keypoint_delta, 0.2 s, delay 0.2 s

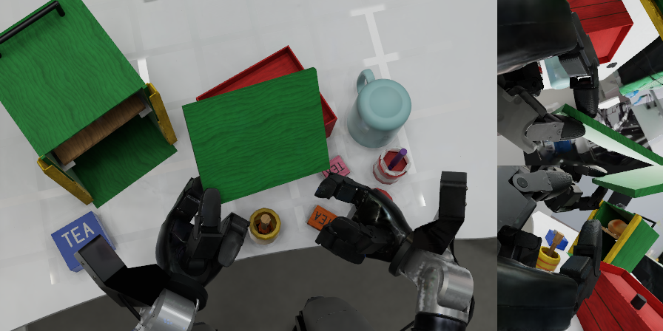R 100 796 142, -72 -69 1, -39 42 82, 38, tips -9 64 130, -7 111 129, -47 46 60. L -38 730 150, 50 -62 60, 15 -62 -77, 8, tips 4 -77 124, 4 -91 131, -43 -44 60. Camera 951, 0 97 24, 100 0 0

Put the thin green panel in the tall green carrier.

R490507495511491512514485506t500499500i500500500 L501518504506495483509482473t500500500i500500500
